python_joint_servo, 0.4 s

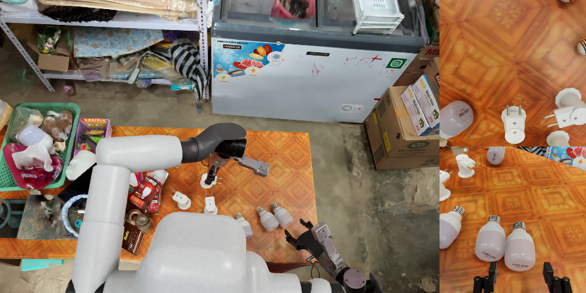R joints -68 39 20 -117 28 -10 25, 240 -278 75, 72 50 -48, 57 -82 -1, 58. L joints -96 -2 120 -73 -34 60 -61, 414 15 110, 3 24 -97, -99 14 0, 54. Camera -26 -31 1240, 43 1 -90, 3 -100 0
right.servo_j([-1.194, 0.683, 0.357, -2.034, 0.484, -0.171, 0.432])
right.gripper.move(0.058)
left.servo_j([-1.668, -0.032, 2.087, -1.270, -0.599, 1.048, -1.057])
left.gripper.move(0.054)

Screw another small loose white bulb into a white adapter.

right.servo_j([-1.153, 0.682, 0.316, -2.005, 0.467, -0.173, 0.416])
left.servo_j([-1.648, -0.033, 2.095, -1.260, -0.602, 1.044, -1.033])
